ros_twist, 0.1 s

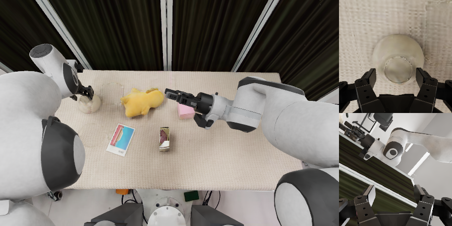R 521 12 288, 16 96 23, -61 -8 78, 62. L 591 428 76, -2 3 -100, 9 -100 -3, 62. Camera 220 7 871, 36 0 -93, 3 -100 1

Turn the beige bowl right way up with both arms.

right_twist: {linear: {x: 0.000, y: 0.000, z: 0.000}, angular: {x: 0.00, y: 0.00, z: 0.00}}
right_gripper: {position: 0.062}
left_twist: {linear: {x: 0.000, y: 0.000, z: 0.000}, angular: {x: -0.01, y: -0.03, z: -0.02}}
left_gripper: {position: 0.062}
